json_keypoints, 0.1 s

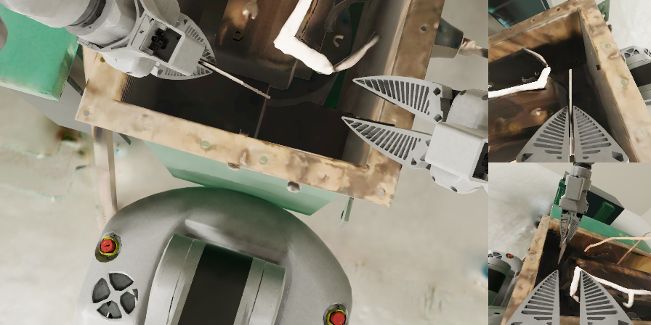R 561 -103 423, 23 75 -62, 92 4 39, 35. L 582 102 314, 16 -41 -90, -95 18 -25, 5. Camera 349 -29 1119, 15 5 -99, 31 -95 0
{"right": {"points": [533.2, -193.0, 497.6, 535.3, -104.3, 412.3, 586.0, -102.2, 433.5]}, "left": {"points": [562.5, 151.2, 421.6, 570.1, 104.4, 310.7, 593.5, 100.0, 316.9]}}

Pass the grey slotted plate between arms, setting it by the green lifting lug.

{"right": {"points": [533.2, -193.0, 497.7, 535.0, -104.3, 412.3, 586.3, -102.1, 433.7]}, "left": {"points": [557.0, 159.5, 431.1, 569.9, 96.4, 329.3, 589.2, 95.0, 334.6]}}
